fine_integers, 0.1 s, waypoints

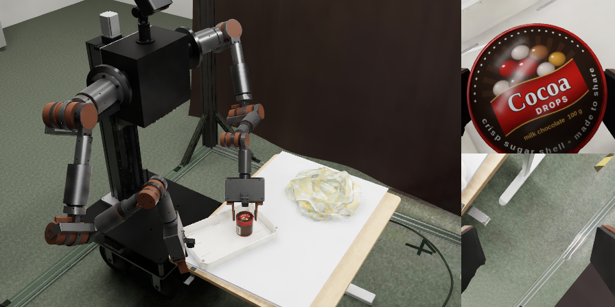R 457 -448 132, 28 0 -96, 63 -75 18, 72. L 467 -103 69, 28 -42 -86, -83 -56 0, 72. Camera 1211 -1301 1318, -46 68 -56, 83 56 0
45686,-44790,13213,28227,10652,3971,7200,46653,-10267,6917,24876,-13209,6671,7200

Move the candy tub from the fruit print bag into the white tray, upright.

45669,-44770,13178,28245,10645,3961,7200,46653,-10267,8917,24910,-13140,6614,7200
